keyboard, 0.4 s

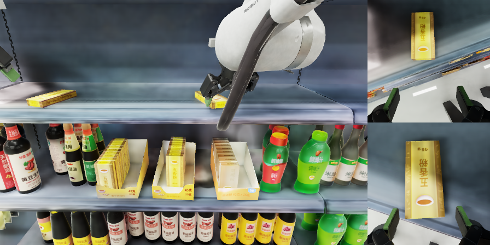R 110 184 615, -17 83 53, 94 -2 33, 86. L -443 102 540, 16 85 50, 95 0 -31, 86. Camera 520, 0 37 93, 100 0 0

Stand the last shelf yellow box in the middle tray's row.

R> x40 L> x1
